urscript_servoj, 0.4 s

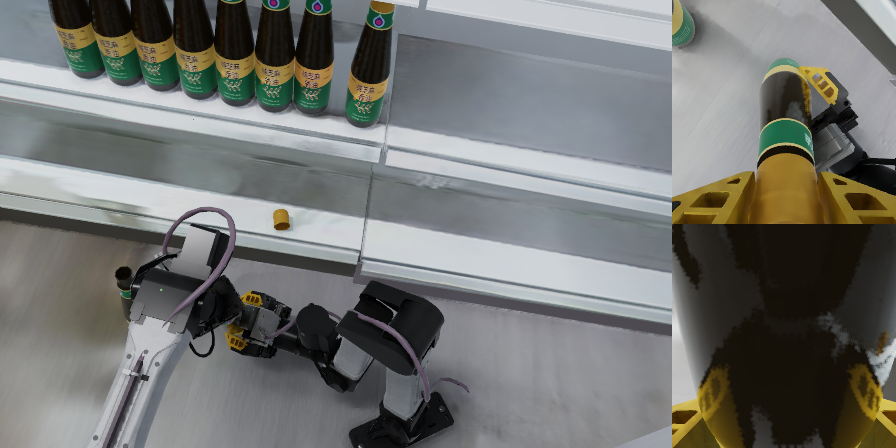R joints 31 101 12 79 -13 -24, 294 -8 104, 70 69 -18, 70 -62 36, 61. L joints -38 85 93 -77 1 -44, 253 33 265, 28 -23 -93, 8 -96 26, 32. Camera -130 81 1108, 46 -30 -84, -41 -91 10
servoj([0.5415, 1.7681, 0.2056, 1.3749, -0.2273, -0.4243]) # right
rq_move(89) # right
servoj([-0.6577, 1.4899, 1.6292, -1.3408, 0.0138, -0.7704]) # left
rq_move(167) # left

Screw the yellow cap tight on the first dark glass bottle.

servoj([0.5402, 1.7705, 0.2088, 1.3874, -0.2329, -0.4181]) # right
rq_move(199) # right
servoj([-0.6709, 1.4932, 1.5818, -1.3107, -0.0075, 0.1667]) # left
rq_move(255) # left
